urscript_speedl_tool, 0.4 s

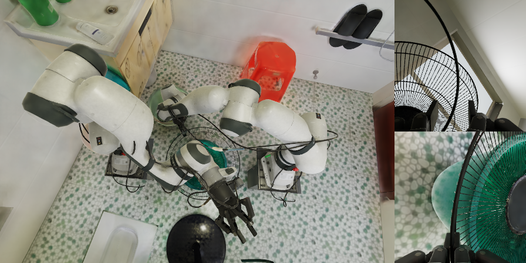R -65 1175 450, 24 86 -45, 44 -51 -74, 7. L 164 666 -72, 50 -15 -85, 68 -54 50, 40. Camera 1514, 1 93 37, 100 -2 0

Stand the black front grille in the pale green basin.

speedl(in_tool([-0.002, 0.075, -0.131, 0.00, 0.00, 0.00]), a=5) # right
rq_move(255) # right
speedl(in_tool([0.000, 0.000, 0.000, 0.00, 0.00, 0.00]), a=5) # left
rq_move(140) # left
